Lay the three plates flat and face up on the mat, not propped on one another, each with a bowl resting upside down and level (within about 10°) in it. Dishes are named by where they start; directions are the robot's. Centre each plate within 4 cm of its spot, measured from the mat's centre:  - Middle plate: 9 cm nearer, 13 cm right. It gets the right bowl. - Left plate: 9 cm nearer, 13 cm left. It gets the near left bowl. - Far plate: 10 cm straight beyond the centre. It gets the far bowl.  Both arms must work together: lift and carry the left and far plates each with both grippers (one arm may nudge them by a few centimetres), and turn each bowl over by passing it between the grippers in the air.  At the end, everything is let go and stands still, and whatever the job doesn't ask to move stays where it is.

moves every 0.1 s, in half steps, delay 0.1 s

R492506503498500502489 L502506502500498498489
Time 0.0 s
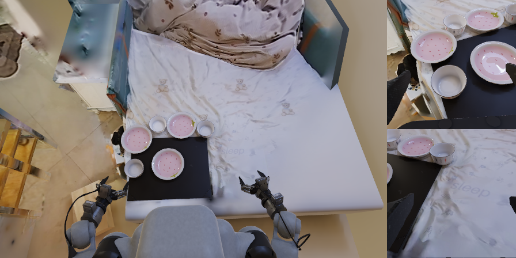C565 R566773313473556578595501533100e565738166 L407773307519556581597500476100e417732158

R483512506496500503489 L507512505497498496489
R462526515493500507480e538494509 L513528510495494491481e480498505
R443538524491500511486e549500518 L520538516494490487487e475500507
R415558525484496516480 L532560516491488479480
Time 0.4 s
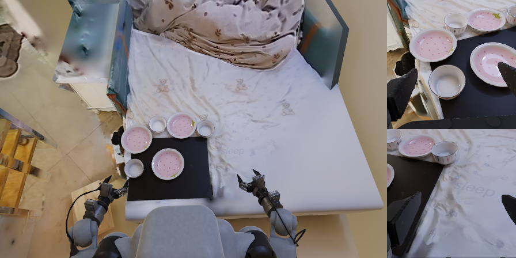C565 R558779316470559575595508532079e568741170 L409779309519557580598493482079e416734160

R401568533482498518487 L539570523489486475486
R393568542483498520480 L540574529488484473480e496538529
R389572543483498522486e552542574 L542570531490484473487e490532530
R389572545483498522480e588524585 L542578525489484475481
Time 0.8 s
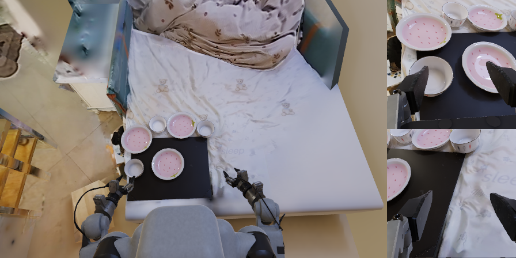C565 R540791324462562569593523530060e573748180 L415791314520559578597476494059e417740164

R390580537480496519486 L542578527488482473486
R390578539480496519482 L542574531488482471482e509542537
R390576541481498521488e515548601 L540574531490484473488e497534537
R394576540480498519493e499548599 L542576527489486475493
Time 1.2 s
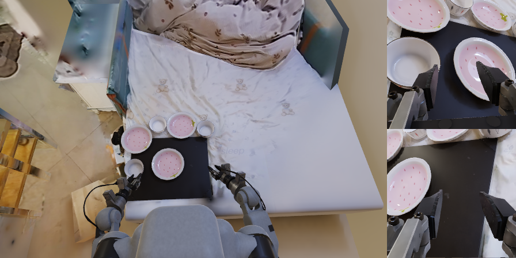C565 R519806331452565560588541526039e581756198 L423806320521561576591459508039e420749171

R392578540480498519500 L542578527488482473500
R395576542480498519500 L540574531488482473500e513536541
R397574542480498519500e459542588 L540574529489484475500e497530541
R418564535484500514500e474528578 L531564522489488481500
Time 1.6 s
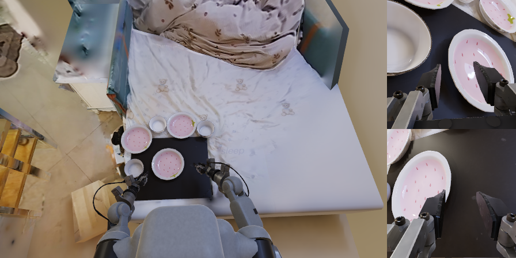C565 R498820339443565550581556520038e576764214 L430821325523564574580445523037e423755178

R431554529487500512500 L529552518492490483500
R454538518491500507500 L518534512494492489500e482508518
R470524514495500505500e507502539 L513522508497494492500e459498511
R489510508e521494525 L506512501
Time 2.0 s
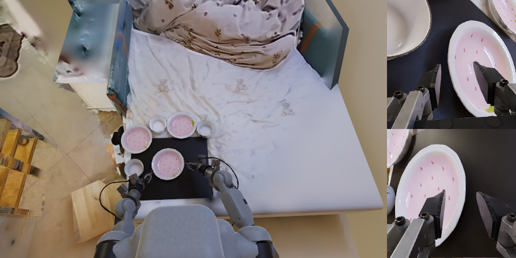C565 R487828343438564546577562516038e572768224 L434828328524564573573439530037e423758183

R500506502 L506506499
hold
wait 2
R491510507 L505510509
R481520513 L509518519
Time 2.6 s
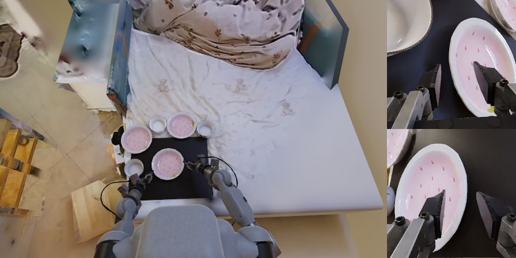C565 R487829344439564546577562516038e574767228 L434830328524564573573439530037e419758185

R474526514e509498539 L510526527e462508531
R476526513e518494544 L510526527e450504533
R483526512 L509526519
R483520508 L512520515
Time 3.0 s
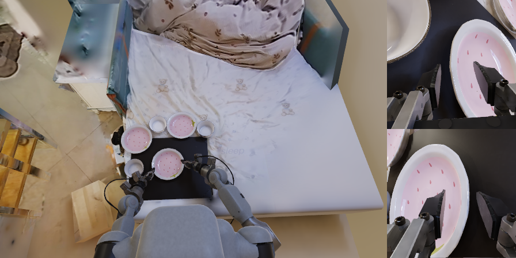C565 R483834347439564546577562516038e575767234 L436834333524564573573438530037e414760189

R485514508 L506514513e478502519
R489510506e516492530 L506510511e472500518
R491510507e523488533 L503512508
R493512505 L507512507
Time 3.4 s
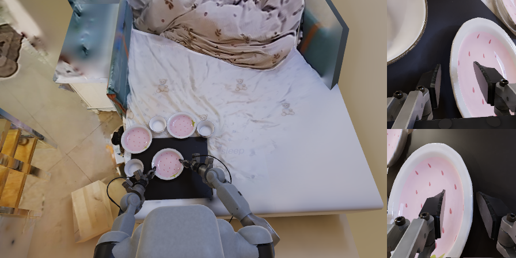C565 R480836348439564546577562516038e575767237 L437837335524564573573439530037e411760193

R490510503 L503510510
R490508503 L503508510
R493506505e511494521 L503506508e487500512
R494502503500498502463e517490522 L503504504500500500463e485498508
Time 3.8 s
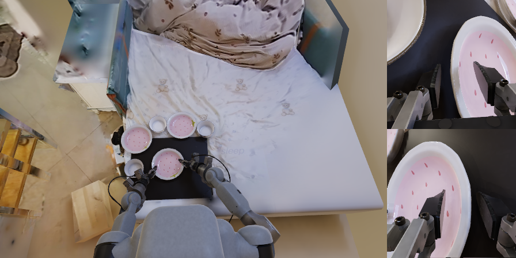C565 R478838349438564546577562516038e576766241 L438838337524564573573438530037e410761195

R500504500500498500463 L502502502500502500463
R500502500500500500474 L502502500500502500475
R492496497500498500492 L504498501500500500489
R492496497500498500492 L504498501500500500489
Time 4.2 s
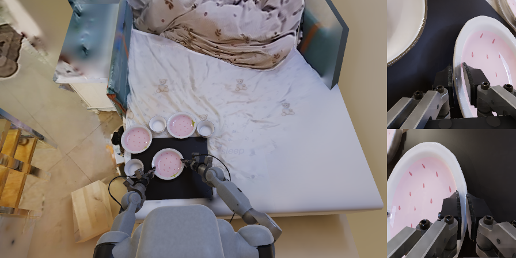C565 R480838350439565546577562516010e577765243 L437839337524564572573439530013e409761195

R492496497500498502492 L504498501500500500489
R492496497 L504498501
R492496497 L504498501
R492496497 L504498501
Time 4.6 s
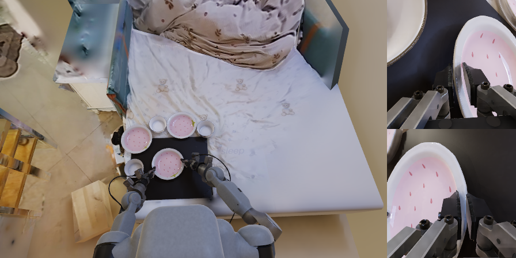C565 R480838350439565546577562516010e578765243 L437839337524565572573439530013e409761195

R492496497 L504498501
R492496497
R492496497
R492498497
R492498497
R493498495
R496488497 L504490499
R499480496 L504480497
R513456488502500502492 L517456490504500499490
R523438479504500501492 L530440482
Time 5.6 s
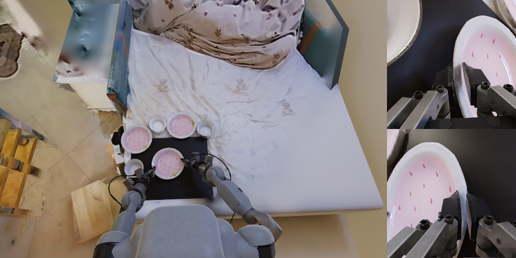C565 R481835349439564546577562517010e581764241 L438835337524564573573439530013e409760193

R540444468506500501492e565468471 L547446472506500499490
R549458461506500503492e572460468 L556458464506502501490
R543478460 L550478463504502499490
R545490460 L550490463
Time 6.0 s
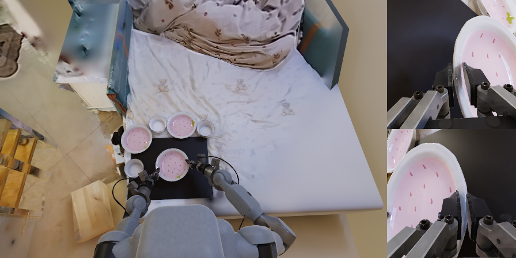C565 R490826343438562548576562519010e591758236 L447827331524562575574439528013e412758187

R553494461 L558494462
R560500454 L567500457
R560508454 L565508457e506490481
R559516456 L563516457e500490486
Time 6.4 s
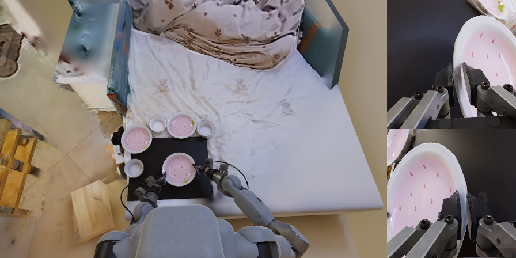C565 R501826336438561549576562519010e600752230 L459827323524561575574438527012e416756182

R553520457 L559518460
R542528464 L546528468
R531534472 L535532475
R521534477 L526532480e489502509
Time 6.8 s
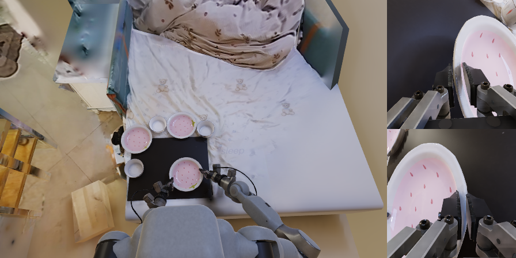C565 R510830331438561549576562519010e605747225 L468831318524561575574438527012e416755180

R517528480 L522526483e481502513
R514522482 L519520487
R512518484 L517516490
R507512489 L511510494
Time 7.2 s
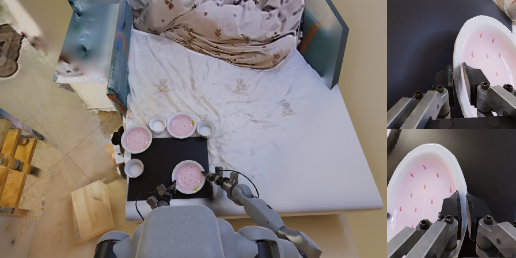C565 R513835328438562548576562519010e605746224 L471836315524562575574438527012e415756182

R505512491 L510510497e483502512
R503512492 L508510497e480502515
R503514492 L508512497
R501514492 L506512497
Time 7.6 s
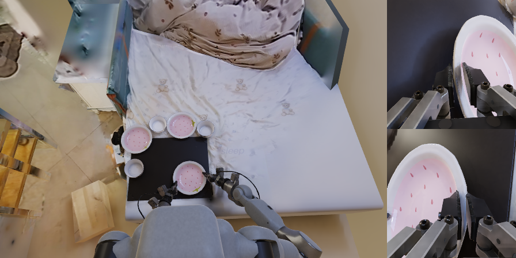C565 R514836328438562549576562519010e605746224 L472838315524562575574438527012e414756183

R501514492 L506512497
R501508492 L504506497
R499504494 Le491500507
R497502494 Le491500505
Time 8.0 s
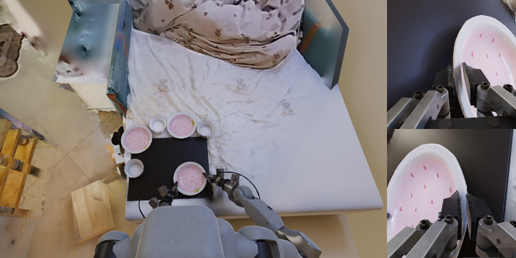C565 R515838327438562549576562519010e605746224 L472839314524562575574438527012e414756184

R497504494
R497504494
R497502494
R497502494
R497502494
R497502494
R497502494
R497502494
R497502494
R499502494
R499502494500500500528 L502500500500500500525
R499502494500500500528 L502498498500500500525
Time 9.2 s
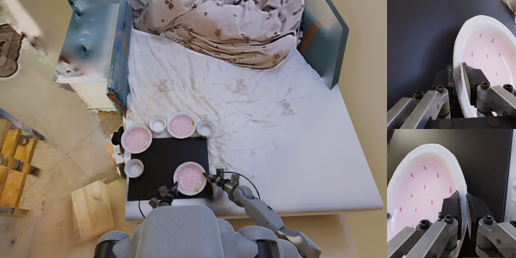C565 R514838326437561548576563519021e605746224 L473839314525561575574438527023e413756184

R505496493500500500523 L497496494500498500521
R522492501502502498507 L487498490498498502506
R534482496 L483490476e478484487
R539472489 L478482469e471476480
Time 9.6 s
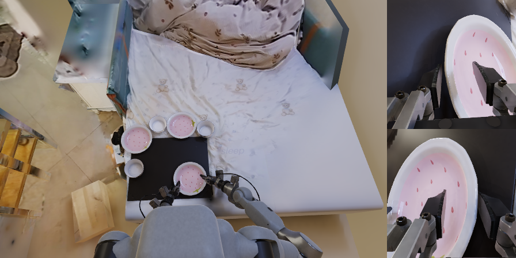C565 R514836324436561548575563520036e607744223 L473837313525561575573437527036e411754182

R525460491503500494500 L471472461500498498508
R505450495505496491500 L462466459501498496508
R465444507507492491500 L439462466505498489512
R436446517511490491500 L426460475508498483508
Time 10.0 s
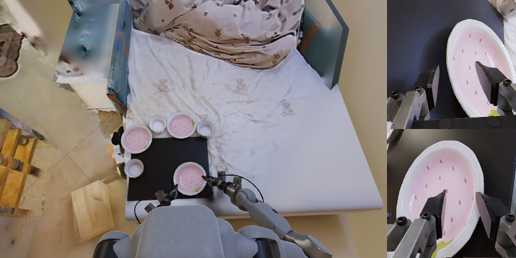C565 R513828321438563546577559523036e609741222 L469829306529557576569432525045e403747177

R403448529513488490500e458552516 L404460488511496478512
R390456537513488488500e441568526 L396462493511496474508
R380462542515488488505 L387464497511496474512e457446481
R380472542515488488505 L387466497513496474508e468454486
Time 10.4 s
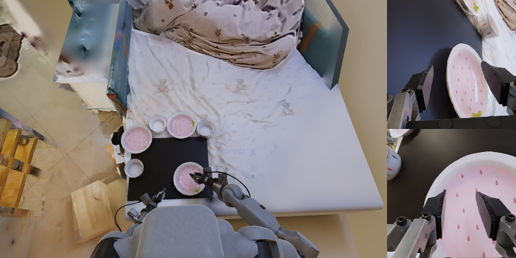C565 R491820325438564545579550536037e600751227 L453818305539542582552417518057e393736174

R378482540513486488505 L387468499513496474512
R380490542513486488500 L387472499511496474508
R383494544512488486500 L387470499511496474510
R382496542512488486500 L389470498510496472507
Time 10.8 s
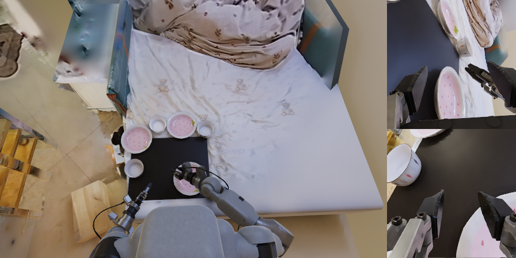C565 R464817330438565544578541548041e583762240 L434808305546523586531405509070e387730174

R382500542512488486500e416522598 L389468498510496472500e489496509
R387510543512488484500e417510604 L389468500512496472500e491504511
R389520543512488484500 L390466504513496474500
R390528541512488486500 L394470504511496474500
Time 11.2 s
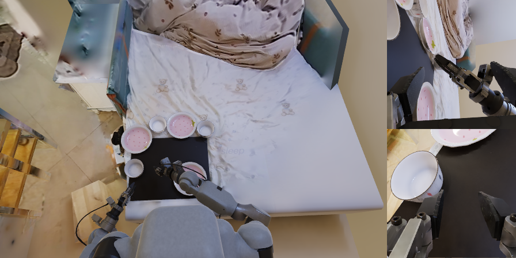C565 R437816335439567543575530559041e565767256 L415799305548503588507400500074e384730176

R416536537510492487500 L410474504509496479500
R436536535509494489500e441480572 L426482502508498483500
R463530529505498491500e468476567 L448490501505498489500
R484522528505498491500 L464498501501498496500
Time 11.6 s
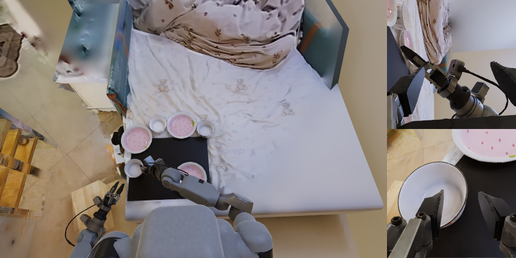C565 R420821339440568542572522566041e551765268 L401793306546489588492401492074e381731181

R501514522 L482502500e481490513
R508508517 L488504502e481488511
R514504516 L496506499
R512504517 L496506499
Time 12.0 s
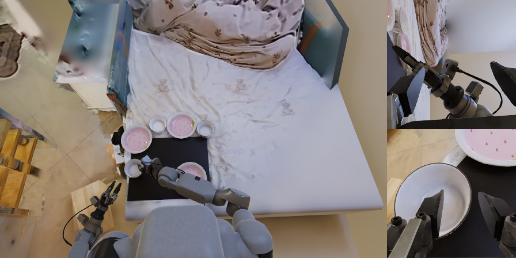C565 R419822339440569542571521567041e549764271 L400792306546489588491401492074e379731182

R512504517 L494504499
R513504519 L494504499
R513504519 L494504499
R512502517 L494504499
R512502517 L494504499
R512502517 L494504501
R512502517 L496502501
R512502517
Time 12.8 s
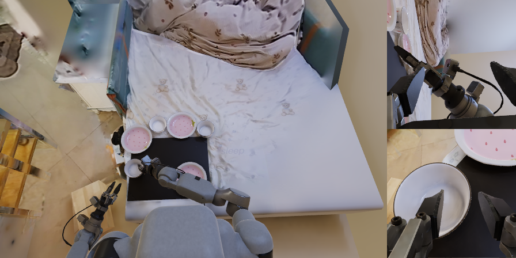C565 R419822339440569542571521567041e549764271 L399793306546490588492401493074e379730182

R512502517
R510502515
R507502509
R505500505
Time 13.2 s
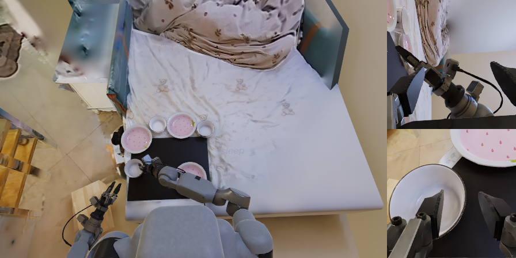C565 R420823340441569543572521566041e549764272 L399793306546490588492401493074e379730182

R503500504
R503500504
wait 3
R495514505
R489526508
R485538506
R485538506e484486528
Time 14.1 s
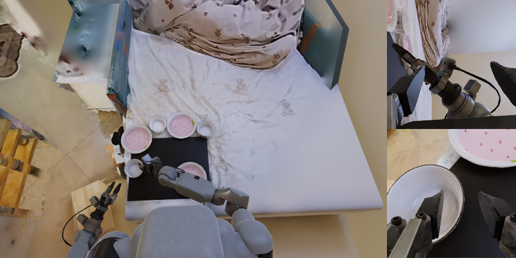C565 R418826342441568543572521566041e547763273 L399793306546490588492401493074e379730182

R489534506e486482532
R493528507
R492520503
R492518501
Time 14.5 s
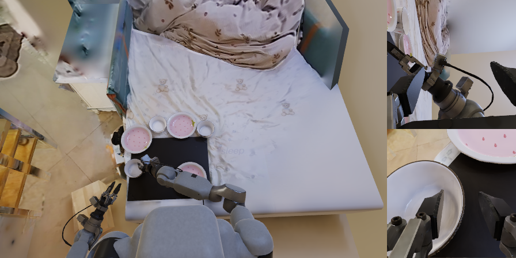C565 R416832343441569543572520566041e544761277 L399793306546490588492401493074e379730182

R492514503e492490517
R494514501e492488519
R496512503
R494514501
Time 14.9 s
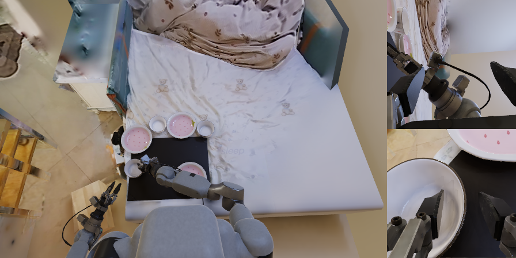C565 R415834344442569543572520566041e543760279 L399793306546490588492401493074e379730182

R494512499
R496506499500500500460
R498504500500500500460
R498502498500500500469e500492512
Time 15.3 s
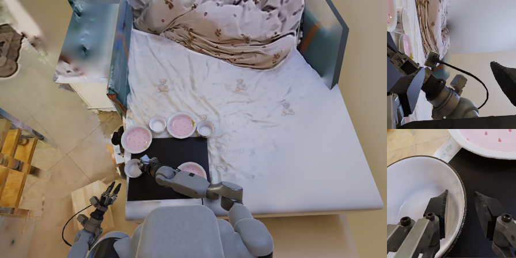C565 R415835344442569543573520566012e542760279 L399793306546490588492401493074e379730182

R498502498500500500489e500492512
R500502498500500498493
R500502498500500500493
R500492498500500500493
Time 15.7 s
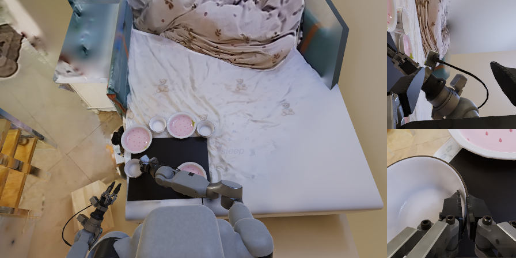C565 R414835344442569543573520565008e542759280 L399793306546490588492401493074e379730182

R500484498
R500466498495500505493
R496450499491500511493 Le481488513
R496436501483500522493 Le480486515
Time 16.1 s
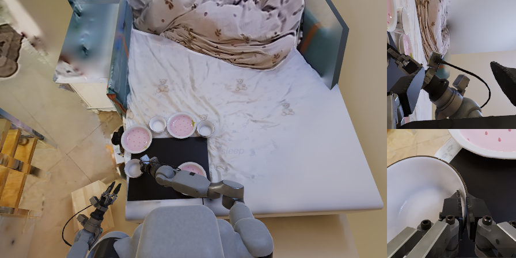C565 R415831344441569541573524564008e545759281 L399793306545490589492401492074e378730183

R495432495476498531493 L504502499
R502438498469500538493e549492506
R503448496463500543493e545494502
R510454497463500543493 L504498503
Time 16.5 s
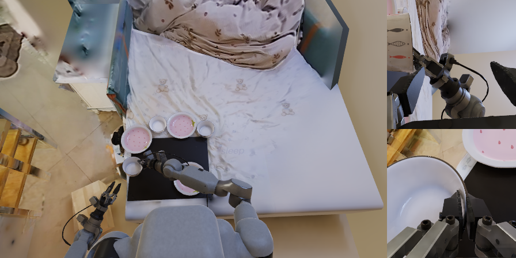C565 R415818342421556523559560554008e554758280 L399793306546490588492401493074e376728185

R516460496461502543493 L509498507e489494509
R520468485459502544493 L518496516e489496511
R522472481459502544493 L529496520
R522474481459502542493 L538492529
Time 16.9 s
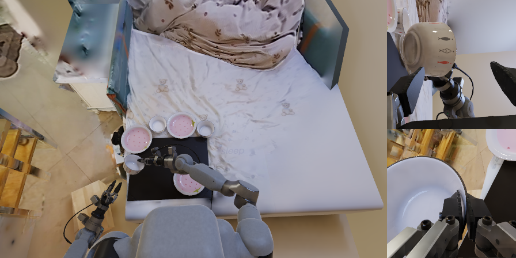C565 R418810339406533511535588533008e559759278 L402793309546491588493400493074e376729186

R522474483459502542493e509502491 L543490537
R524474483459502544493e504502497 L548488540
R524478481461500541493 L548488540
R520482483466500535493 L541490535
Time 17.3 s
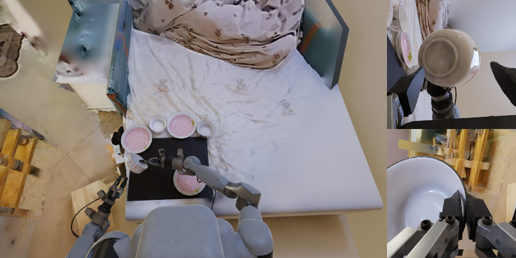C565 R423804336401508506509599509008e559760276 L410792315546491588493400493074e377731187

R514484484470500530493 L534490528
R509488491481500521493e493496509 L523492519
R505494495488500514493e498490518 L516494512
R501498494497498504493 L507496507
